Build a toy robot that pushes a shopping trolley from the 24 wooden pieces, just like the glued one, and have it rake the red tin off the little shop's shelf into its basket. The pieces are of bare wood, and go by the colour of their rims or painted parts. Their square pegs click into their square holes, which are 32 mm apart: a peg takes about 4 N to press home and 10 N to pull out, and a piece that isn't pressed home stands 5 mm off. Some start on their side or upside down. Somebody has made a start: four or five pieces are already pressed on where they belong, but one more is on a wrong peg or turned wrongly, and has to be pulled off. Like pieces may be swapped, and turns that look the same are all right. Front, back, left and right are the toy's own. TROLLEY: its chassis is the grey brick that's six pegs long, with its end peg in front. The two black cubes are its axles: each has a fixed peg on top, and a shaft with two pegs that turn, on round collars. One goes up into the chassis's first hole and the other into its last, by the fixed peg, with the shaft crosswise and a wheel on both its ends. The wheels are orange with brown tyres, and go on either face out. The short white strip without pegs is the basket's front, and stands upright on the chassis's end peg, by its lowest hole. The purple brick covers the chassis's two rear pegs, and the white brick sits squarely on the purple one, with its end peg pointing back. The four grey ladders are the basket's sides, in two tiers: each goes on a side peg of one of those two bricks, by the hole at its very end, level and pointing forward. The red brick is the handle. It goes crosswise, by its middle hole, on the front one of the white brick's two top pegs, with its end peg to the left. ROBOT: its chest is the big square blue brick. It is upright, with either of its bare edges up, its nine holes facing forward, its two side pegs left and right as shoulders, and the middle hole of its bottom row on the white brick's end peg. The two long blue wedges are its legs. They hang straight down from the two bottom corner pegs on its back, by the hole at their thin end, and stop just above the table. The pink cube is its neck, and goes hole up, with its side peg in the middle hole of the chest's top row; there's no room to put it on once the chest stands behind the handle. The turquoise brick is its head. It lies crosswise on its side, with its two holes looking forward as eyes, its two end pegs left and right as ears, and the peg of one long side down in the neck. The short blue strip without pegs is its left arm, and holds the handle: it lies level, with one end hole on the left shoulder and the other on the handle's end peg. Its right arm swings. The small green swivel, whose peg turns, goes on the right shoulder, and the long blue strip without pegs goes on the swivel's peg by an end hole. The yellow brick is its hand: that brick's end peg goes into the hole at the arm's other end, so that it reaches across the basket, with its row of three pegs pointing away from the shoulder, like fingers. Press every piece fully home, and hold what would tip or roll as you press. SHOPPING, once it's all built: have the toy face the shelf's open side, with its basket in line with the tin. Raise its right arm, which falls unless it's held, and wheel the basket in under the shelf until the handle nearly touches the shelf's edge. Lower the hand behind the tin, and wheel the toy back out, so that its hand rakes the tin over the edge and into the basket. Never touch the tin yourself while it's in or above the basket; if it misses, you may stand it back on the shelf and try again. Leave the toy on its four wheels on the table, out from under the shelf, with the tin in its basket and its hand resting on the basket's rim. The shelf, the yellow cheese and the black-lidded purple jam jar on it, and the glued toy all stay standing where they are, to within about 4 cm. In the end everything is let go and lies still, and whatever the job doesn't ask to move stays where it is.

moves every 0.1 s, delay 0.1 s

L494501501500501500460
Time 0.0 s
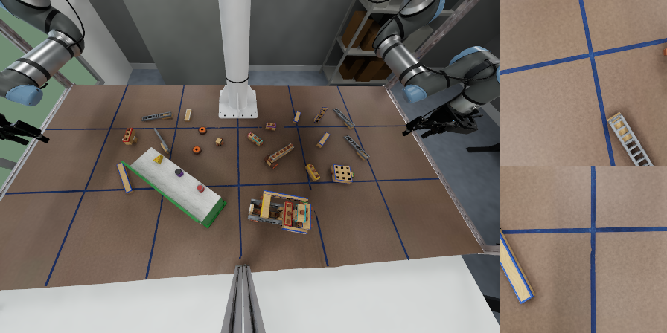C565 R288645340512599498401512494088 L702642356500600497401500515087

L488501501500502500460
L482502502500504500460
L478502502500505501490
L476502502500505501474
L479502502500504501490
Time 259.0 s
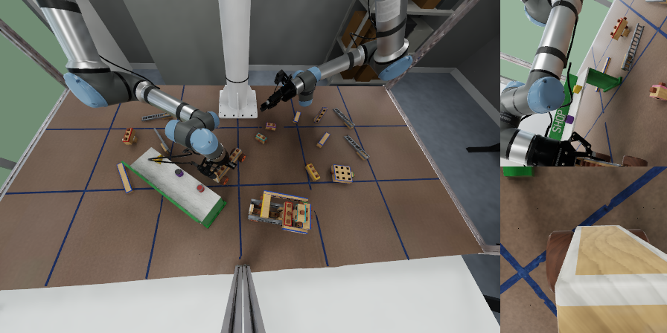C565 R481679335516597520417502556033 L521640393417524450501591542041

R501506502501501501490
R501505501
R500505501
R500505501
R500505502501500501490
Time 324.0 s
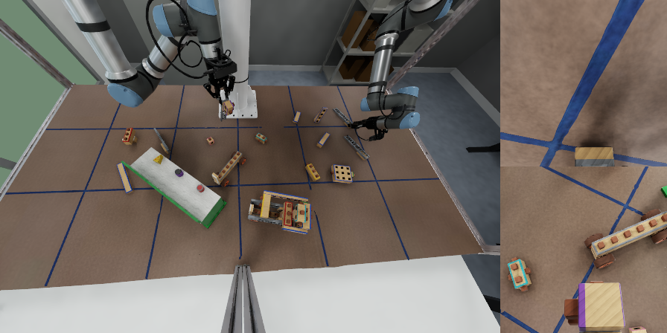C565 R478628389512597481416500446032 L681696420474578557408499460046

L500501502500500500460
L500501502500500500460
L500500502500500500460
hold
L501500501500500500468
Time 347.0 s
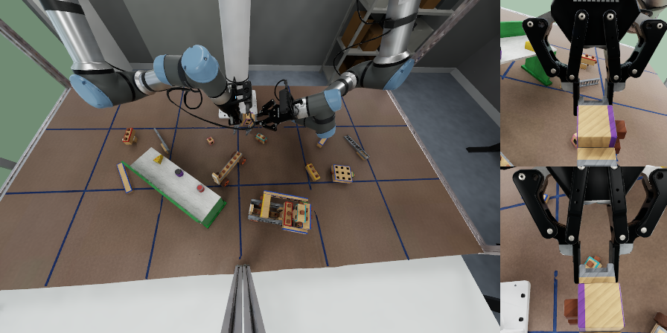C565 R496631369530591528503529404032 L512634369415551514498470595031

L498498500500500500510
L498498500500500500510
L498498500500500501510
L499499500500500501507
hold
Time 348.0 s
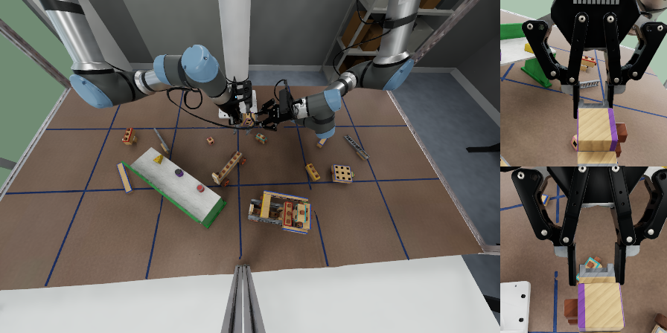C565 R496631369530591528503529404032 L512633369415550514498470595041

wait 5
L505497500
L510493499
L514491498
L518489498
L520488498501499500500
L521487498
L522487498502498500500
L518489498
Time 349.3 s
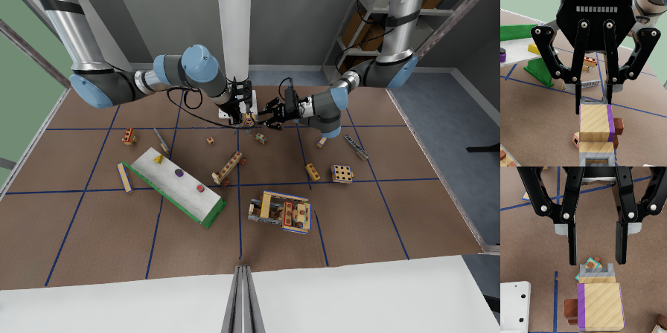C565 R496631369530591528503529404032 L517630368415550513497469595041

L516489500506493501500
L515489501511488502500
L512490504515483503500
L510491505518479504500
L506492508519478504500
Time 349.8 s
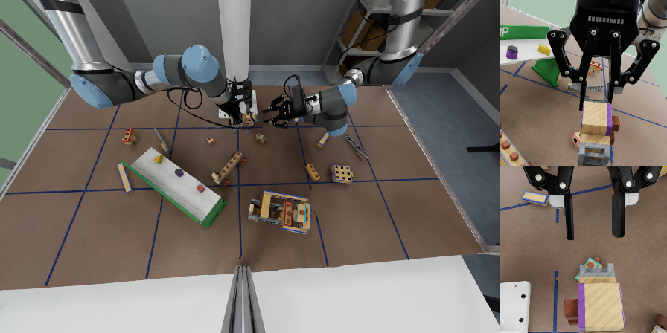C565 R496631369530591528503529404032 L522627368413548509487460591041

L503494511520477504500
L501495512520477504500
L499496513521476504500
L497497514521476504500
L496497515521476504500
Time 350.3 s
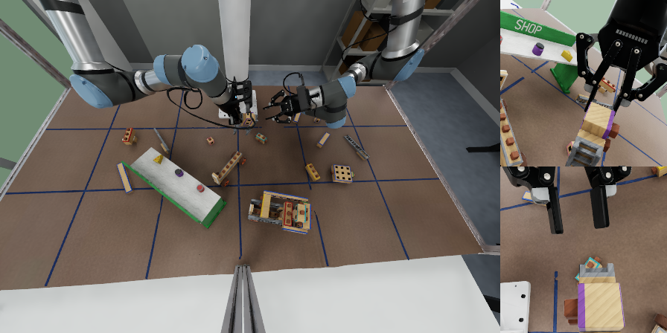C565 R496631369530591528503529404032 L522626372410544497468441575041

R501502505500505497490 L496498515520477504500
R503504511500509493490 L495498514519479504500
R504504513501511492490 L496499512516482503500
R505505516501515488490 L495499513516482503500
R506505518501517486490 L495499514517481503500
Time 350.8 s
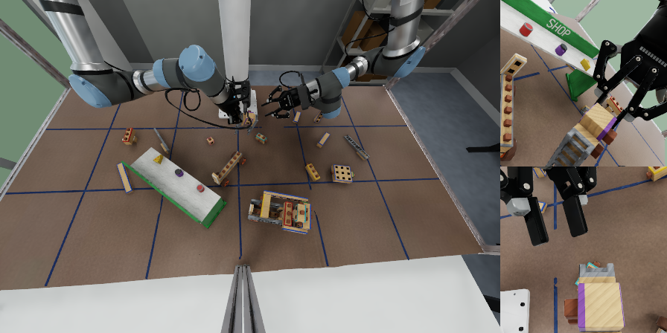C565 R497632371537589526498529404032 L521625376411543485456427553041

R506505518501520484490 L494499516518479503500
R506505519502521483490 L493499517519477504500
R506504518502522483490 L492500518520477504500
R505504517502521483490 L492500517519478504500
R504503514502517486490 L494500514516482503500
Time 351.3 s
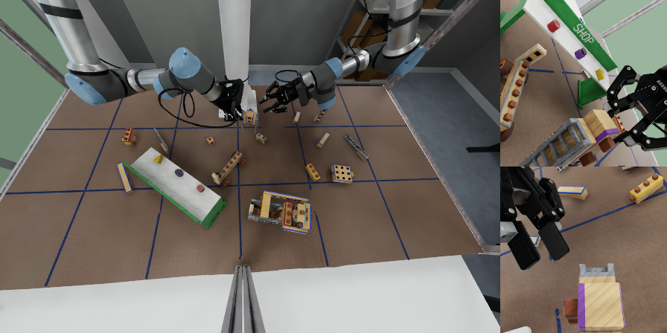C565 R499634376555582517482531407032 L519626381414544474450418527041

R504502513501516487490 L494500514514484503537
R504502512501514488490 L495499513513485502537
R504501511501513489490 L495499513512486502537
R503501509501511491490 L496499510510488502537
R502501508501510492490 L496499510509489502522
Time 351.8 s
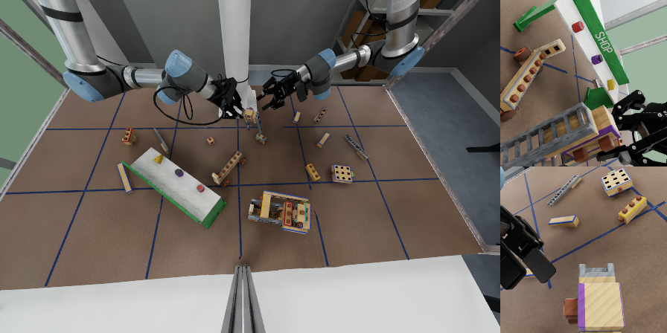C565 R500635380567574508472535411032 L517626385418546466449414507072

R502501508501509492490 L497500509508490502506
R502501508501509493490 L497500509508491501500
R502501507501508493490 L497500508508492501500
R502501507500508494490 L497499508507492501500
R502500506500507494490 L497499507506493501500
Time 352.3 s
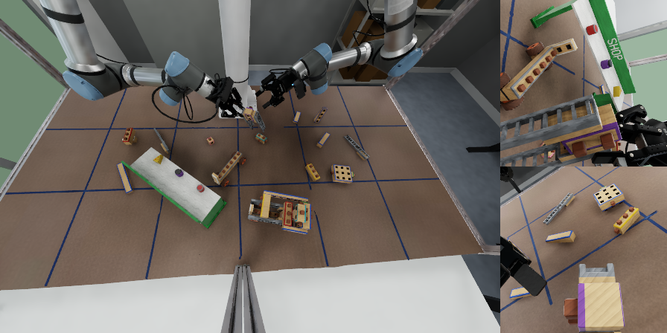C565 R500636382573569502466538414032 L516626387421548463450414495078

R502500505500505496490 L498499505505494501500
R502500505500505496490 L499499505504495501500
R502500505500504497490 L499499504504496501500
R501500505500504497490 L499499504503496501500
R501500505500504497490 L499499504503496501500
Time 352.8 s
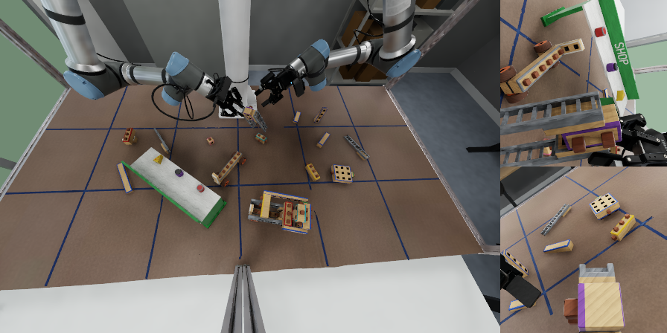C565 R501636383575566498463539416032 L515626389422549461451414488078

R501500504501503497490 L499499504503496501500
R501500504501503497490 L499499504503497501500
R501500504501503497490 L499499504503497501500
R501500504500503497490 L499499504503497501500
R501501504500503497490 L499499504503497500500
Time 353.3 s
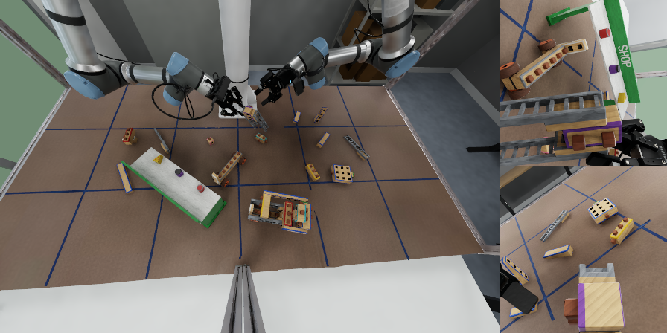C565 R501637384577564496461541417032 L515626390423550459452414484078

R502501504500503497490 L499499504503497500500
R502500504500503497490 L499499504503497500500
R502500504500503497490 L499499504503497501500
R501500504500503497490 L499499504503497501500
R501500504500503498490 L500499503502497501500
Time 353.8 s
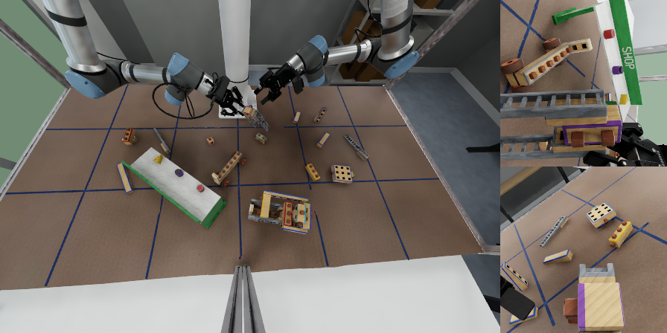C565 R501637385579561493460542419032 L514626392425551459453414479078

R501499503 L500499502
R501499502
R500499502
hold
hold
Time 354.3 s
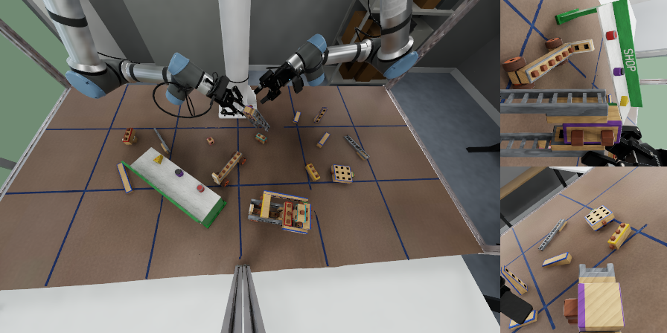C565 R502637386579561491459542420032 L514625392425551458454414478078

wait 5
L499502495
L498505489
L497507485
L496508483
L497507485
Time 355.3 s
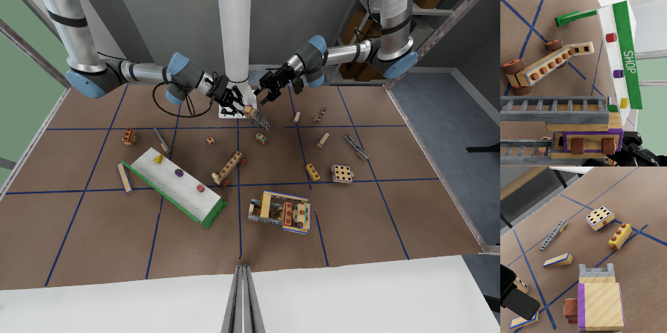C565 R502637386579560492459543419032 L514627389425551457454414478078

L495507487
L494507489
L493507490
L492507491
L492507492
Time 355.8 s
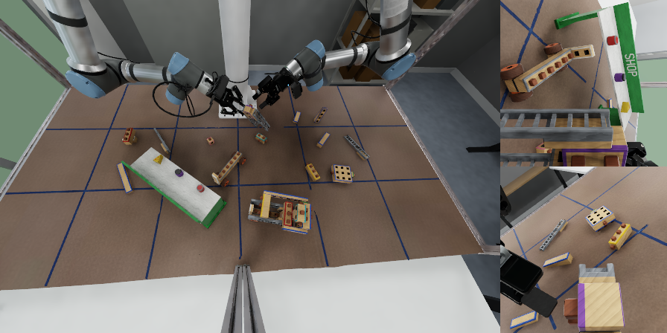C565 R502637386579560491459543419032 L513628386425551457454414478078

L492506493
L494505494
L494505495
L494505496
L494504497
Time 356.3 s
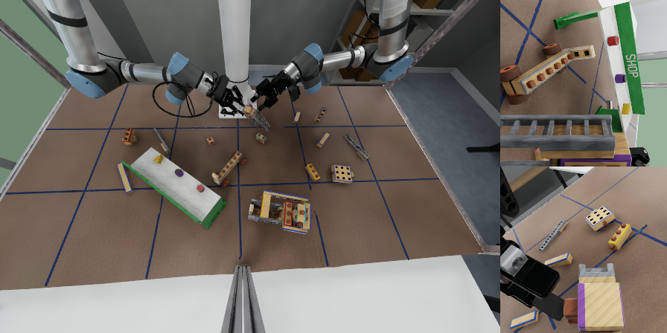C565 R502637386579560491459543419032 L510630384425551457454414478078

L494504497
L495504497
L495504497
L495504498
L496503498
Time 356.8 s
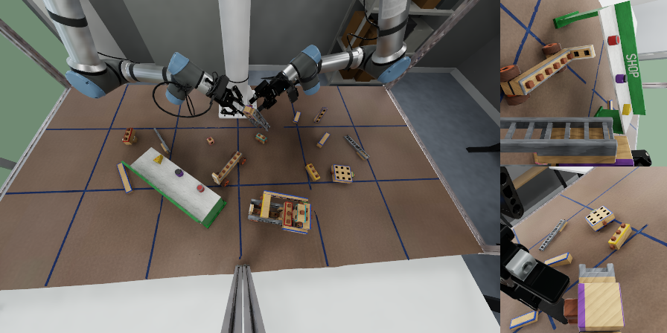C565 R502637386579560491459543419032 L509631383425551457454414478078

L496503498
L496503498
L496503499
L496503499
L496503499
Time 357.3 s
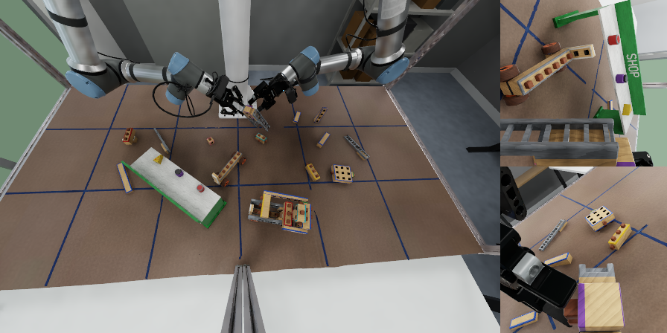C565 R502637386579560491459543419032 L508631382425551457454414478078

L497503499
L497503498
L497503498
L497503498
L497502499
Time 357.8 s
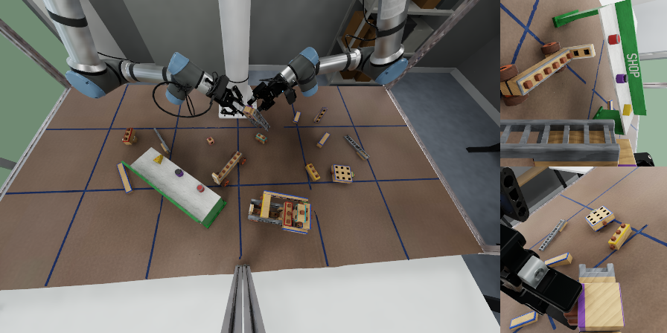C565 R502637386579560491459543419032 L507632382425551457454414478078

L498502499
L498502500500500501460
L499502500500500501460
L499501500500500501460
hold
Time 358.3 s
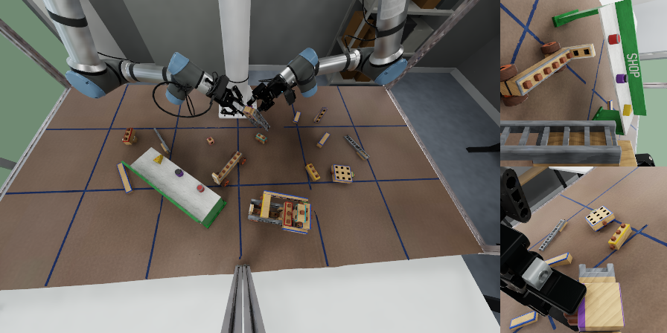C565 R501637386579561491459543419032 L507632382425550457455414478064

L499501500500500500460
L500500500500500500460
L500500500500500500460
hold
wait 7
R501499500500500500514
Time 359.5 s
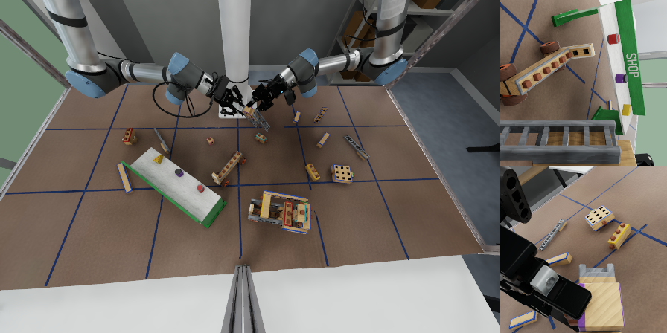C565 R501637386579561491459543420032 L507633382425550457455414478063

R501499500500500500510
R501499500500500500510
R501499500500500500510
R501499500500500499510
hold
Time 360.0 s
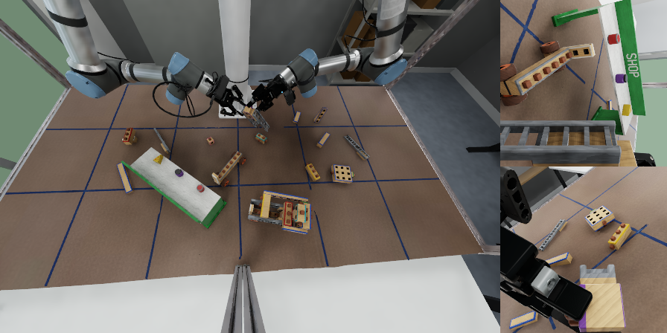C565 R502637386579560491459543420041 L507633382425550457455414478063

hold
hold
hold
hold
hold
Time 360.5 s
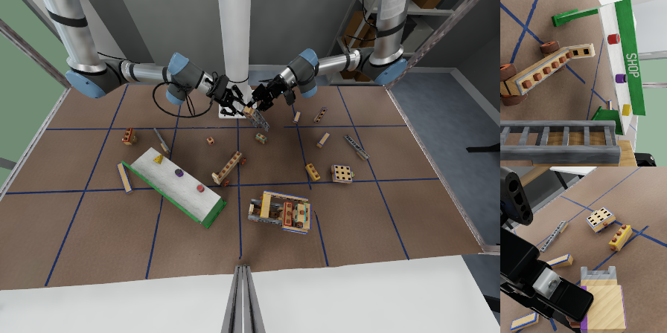C565 R502637386580560491459543420041 L507633382425550457455414478063

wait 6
R495496501
R490493501
R488490501
R485487501
R483485501
R481484501
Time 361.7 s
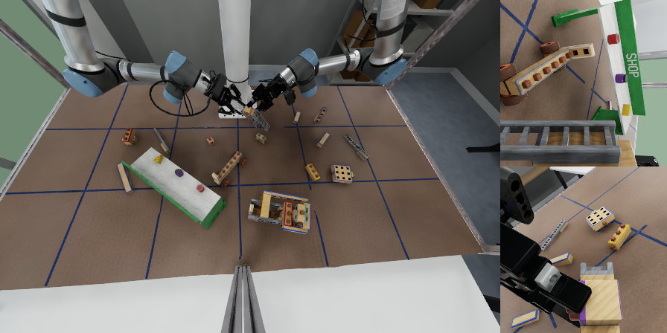C565 R499635387579560491459543420041 L507632382425550457455414478063

R480484501
R481484501
R480484501
R480484501
R479485500
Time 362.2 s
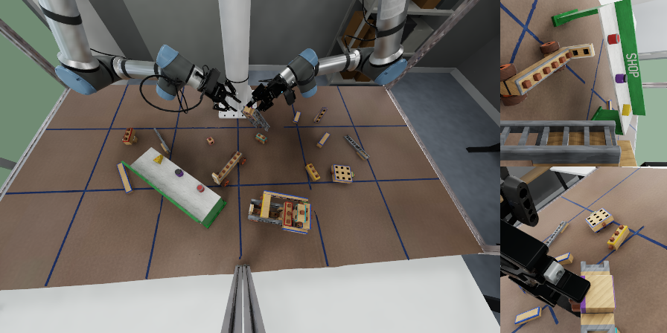C565 R493631387579560491459543420041 L507632382425550457455414478063

R479485500
R479485500
R479485500
R479485500
R483487500
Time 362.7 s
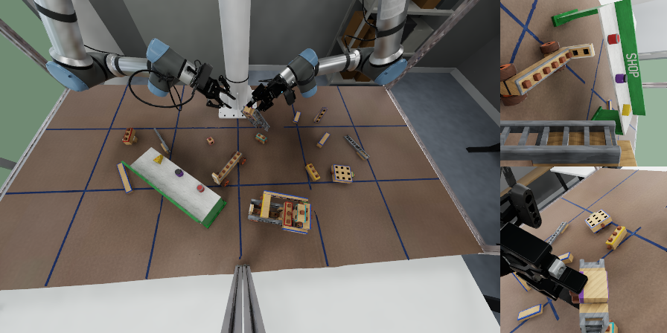C565 R487627388579560491459543420041 L507632382425550457455414478063

R483488500 L499501499500502499490
R483488499 L499503498499504497490
R481487499 L498504497499506496490
R480487499 L498505496498507496490
R479486499 L498505496498508495490
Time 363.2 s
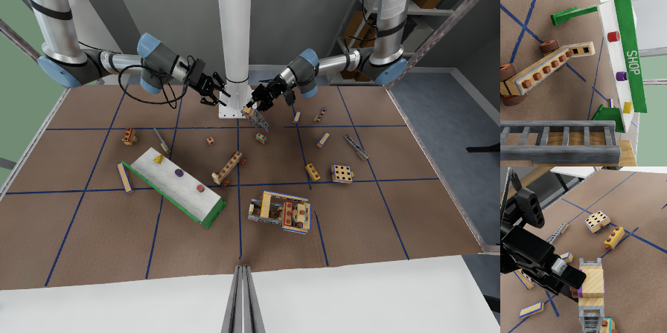C565 R481624388579560491459543420041 L506633381424551460453414480063

R478486499 L498505495498508495490
R478485499 L498505495498508495490
R482488499 L498504496499506496490
R483488499 L499504496499506496490
R482488499 L499504496499506496490
